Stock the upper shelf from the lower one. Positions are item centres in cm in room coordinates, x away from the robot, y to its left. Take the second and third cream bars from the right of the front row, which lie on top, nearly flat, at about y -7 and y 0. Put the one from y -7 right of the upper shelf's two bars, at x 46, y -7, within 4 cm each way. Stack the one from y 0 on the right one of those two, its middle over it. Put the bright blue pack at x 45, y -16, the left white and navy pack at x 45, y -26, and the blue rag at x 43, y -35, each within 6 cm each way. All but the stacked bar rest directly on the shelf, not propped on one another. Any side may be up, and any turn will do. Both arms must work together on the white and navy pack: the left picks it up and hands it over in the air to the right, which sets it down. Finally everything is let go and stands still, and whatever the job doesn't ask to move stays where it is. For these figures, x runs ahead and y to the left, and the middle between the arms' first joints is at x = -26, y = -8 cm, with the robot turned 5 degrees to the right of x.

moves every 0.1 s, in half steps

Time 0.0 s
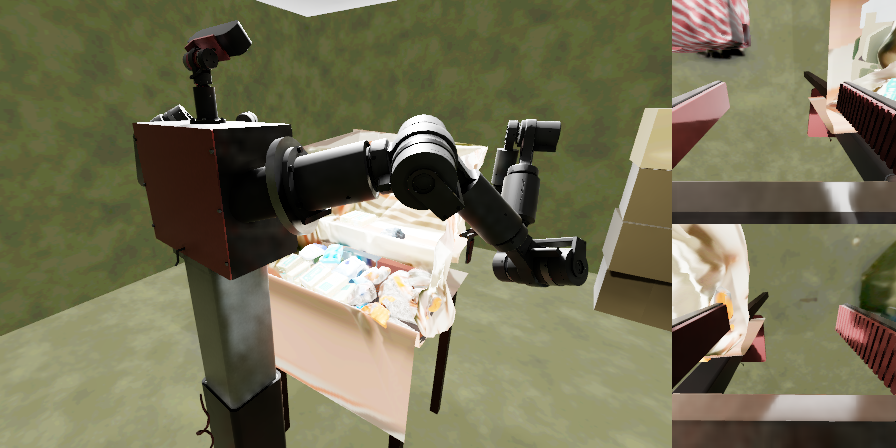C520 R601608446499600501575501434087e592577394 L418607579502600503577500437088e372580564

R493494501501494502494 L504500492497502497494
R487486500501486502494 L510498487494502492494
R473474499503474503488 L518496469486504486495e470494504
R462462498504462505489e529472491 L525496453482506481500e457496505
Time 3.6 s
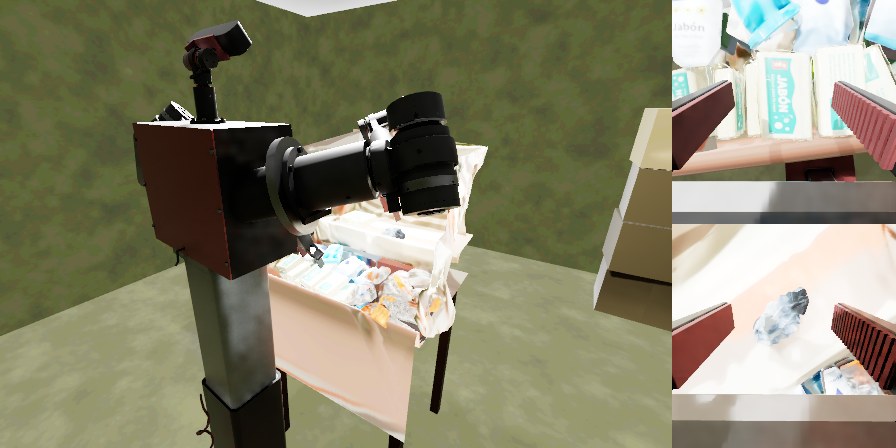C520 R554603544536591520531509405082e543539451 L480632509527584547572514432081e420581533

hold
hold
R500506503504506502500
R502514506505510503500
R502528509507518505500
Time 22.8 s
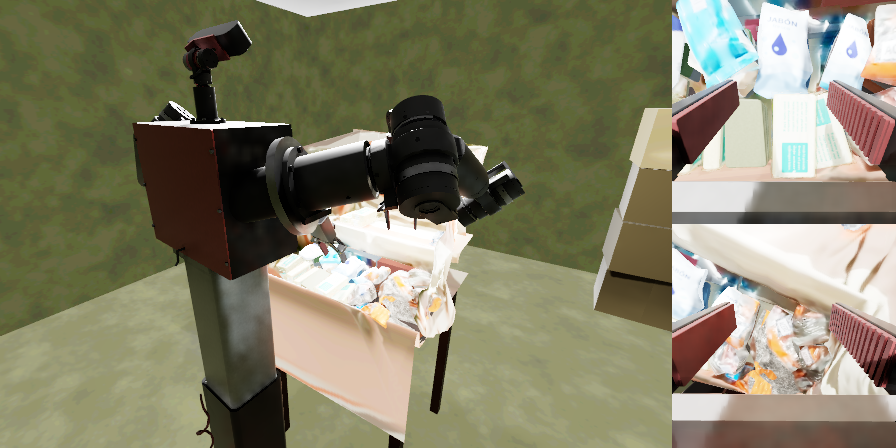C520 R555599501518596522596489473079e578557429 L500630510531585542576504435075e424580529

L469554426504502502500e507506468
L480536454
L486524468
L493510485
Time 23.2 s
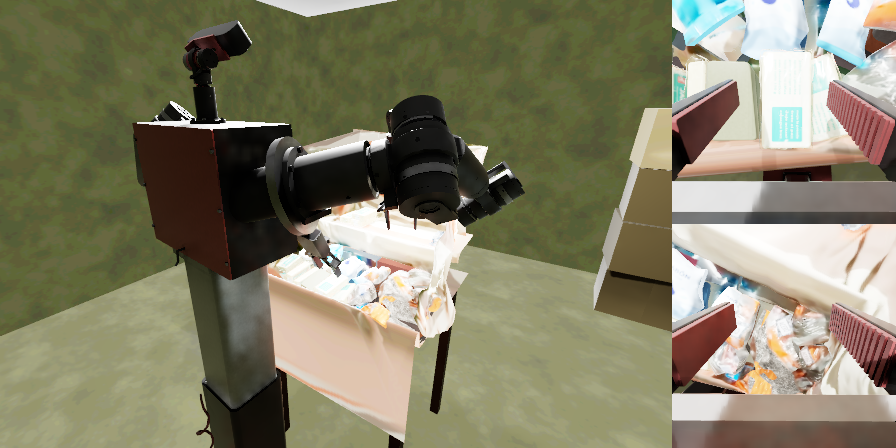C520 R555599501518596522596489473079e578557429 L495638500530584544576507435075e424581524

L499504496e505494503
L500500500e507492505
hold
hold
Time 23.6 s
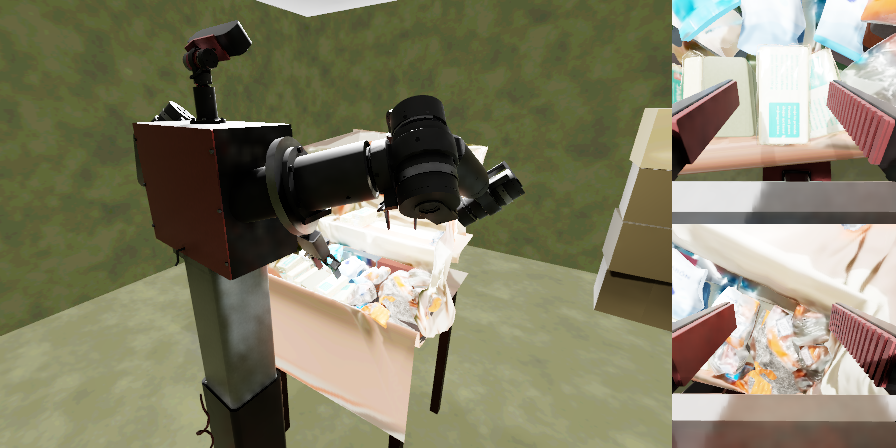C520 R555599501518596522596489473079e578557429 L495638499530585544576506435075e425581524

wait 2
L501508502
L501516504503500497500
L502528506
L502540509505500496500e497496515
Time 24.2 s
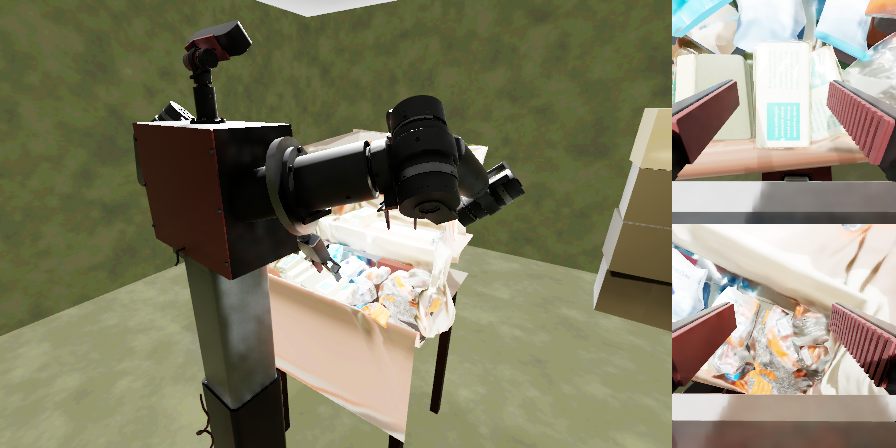C520 R555599501518596522596489473079e578557429 L495643499532583545576506435075e424581524

L503540510e501494517
L503536513
L503528510
L501522507
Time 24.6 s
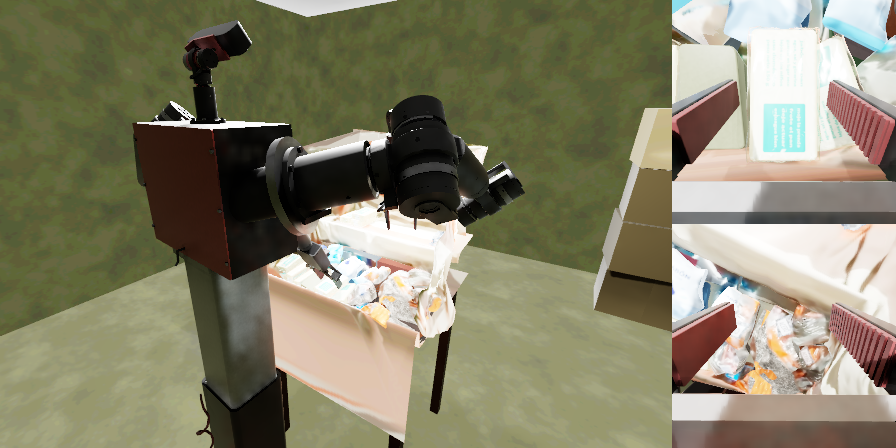C520 R555599501518596522596489473079e578557429 L496649501533582546576506435075e424581526

L501514504
L501510502e508490509
L500506500502500499494e511486509
L503500503502502499494
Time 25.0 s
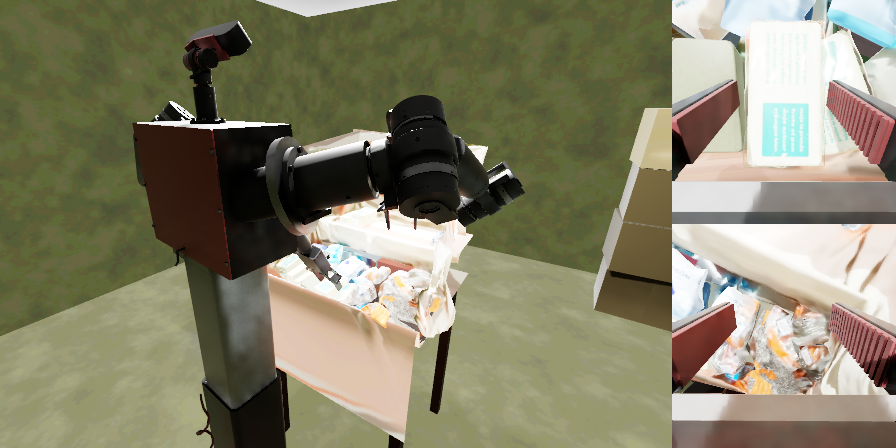C520 R555599501518596522596489473079e578557429 L496651502533582547576506436073e424580527

L501500502500500500488
L498500501500500500488
L499500498500500500488
L500500500500500500488
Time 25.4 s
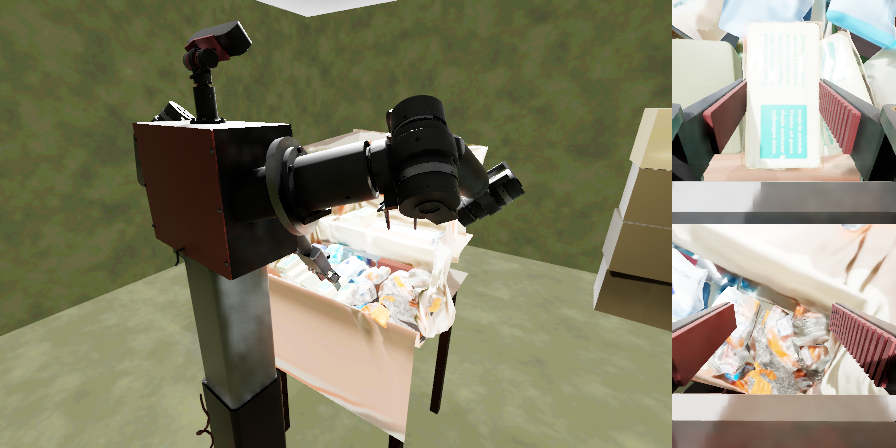C520 R555599501518596522596489473079e578557429 L496652502533582546576506435057e424580528

L500500500500500500488
L500500500500500500494
L499492498500500500494
L499484498500500500494
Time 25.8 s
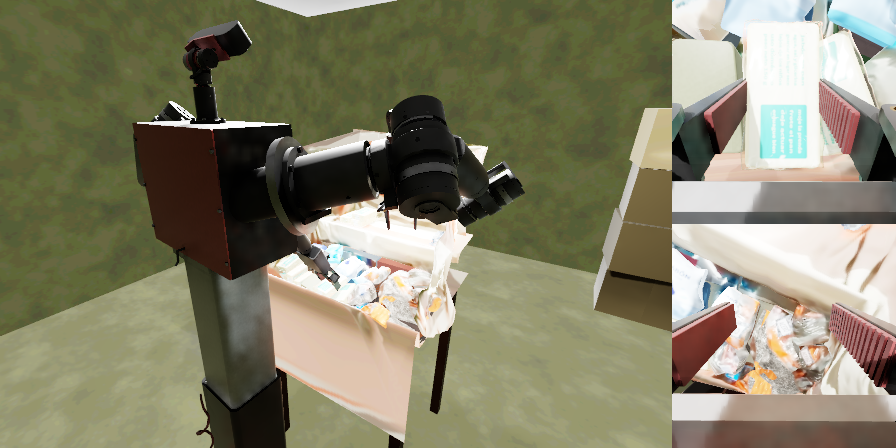C520 R555599501518596522596489473079e578557429 L496651502533582547576506435056e425579528

L500460500500500500504
L503440503
L516420516
L524406529497500500500e531452534
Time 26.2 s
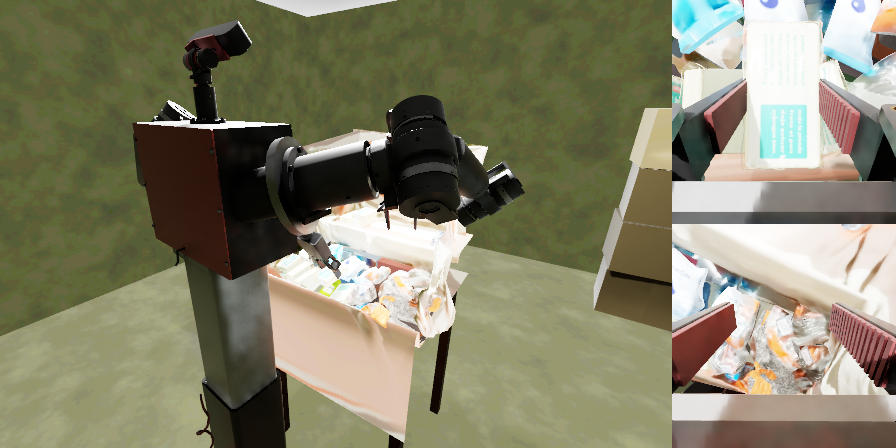C520 R555599501518596522596489473079e578557429 L497638504532583546576507435056e428575530

L538398549494500500500e533440548
L547400565
L553400573496498501500
L555404574494498500500
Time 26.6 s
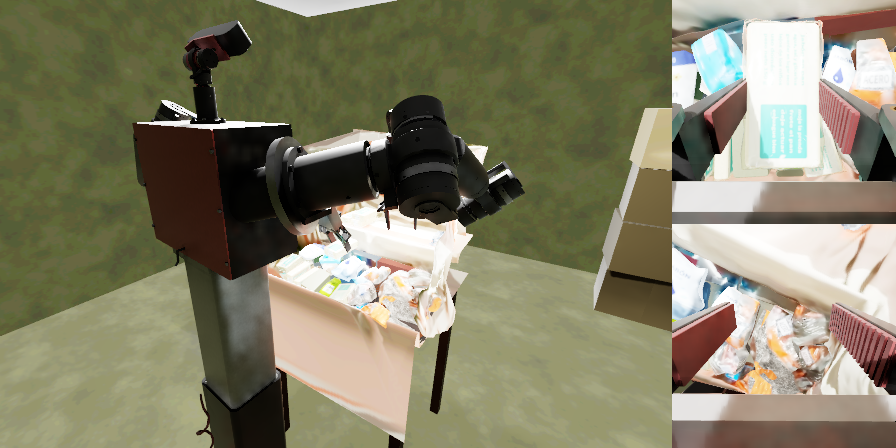C520 R555599501518596522596489473079e578557429 L506618516532584543575505434056e433563539

L558418582494498500500
L562434586494500500500
L570450598493498501500
L570468605493498501500
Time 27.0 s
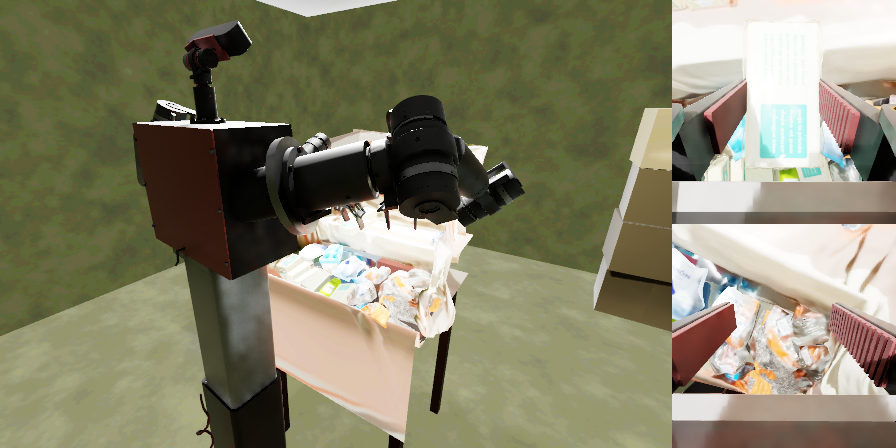C520 R555599501518596522596489473079e578557429 L520606535531587539574504433056e435552548

L574484610494496500500
L574496610
L572512607497498500500
L570522608
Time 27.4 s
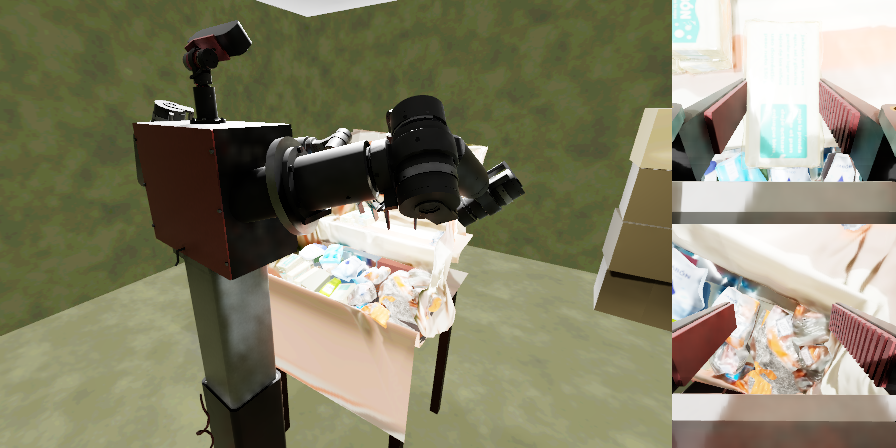C520 R555599501518596522596489473079e578557429 L535607557530588537574502433056e436546551

L563522593e520486480
L555520581e525488471
L537518553
L524510535
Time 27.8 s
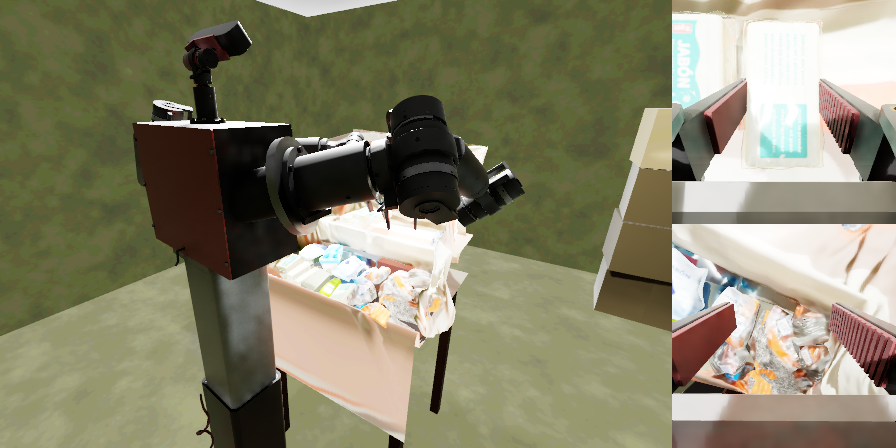C520 R555599501518596522596489473079e578557429 L545611573530588537575502434056e439544548

L511502517
L504500505
hold
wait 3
L501506502
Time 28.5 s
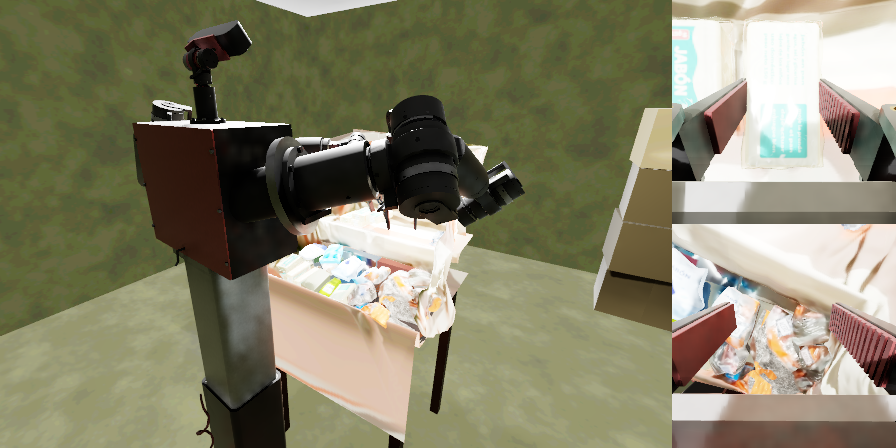C520 R555599501518596522596489473079e578557429 L546611573530588537575502434056e440543546

L504514505
L506526508500500503500
L506536510498500504500
L505536509
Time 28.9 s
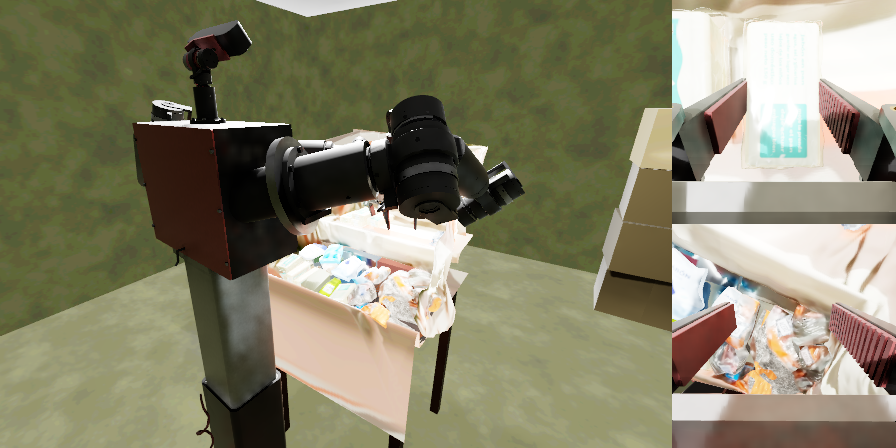C520 R555599501518596522596489473079e578557429 L547617575529589536575503434056e441544544

L504532505
L500522503
L500512500
L500504500500500500514
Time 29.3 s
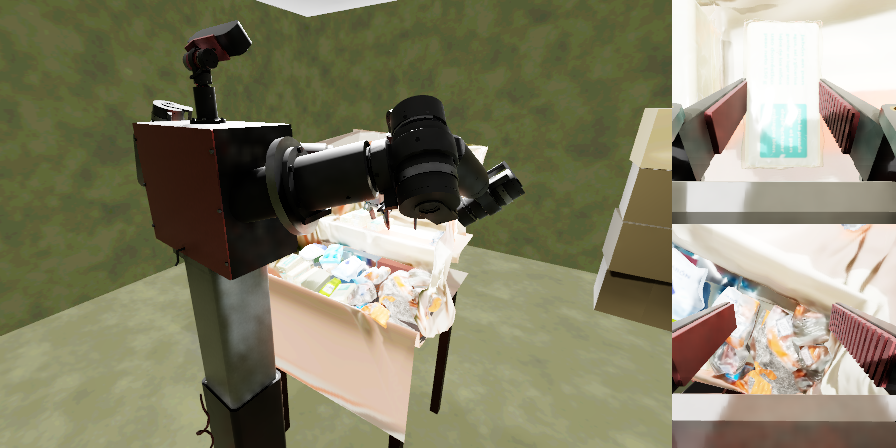C520 R555599501518596522596489473079e578557429 L548620575529589536575502434057e441545543

L500502500500500500511
L501502502500500500509
hold
hold
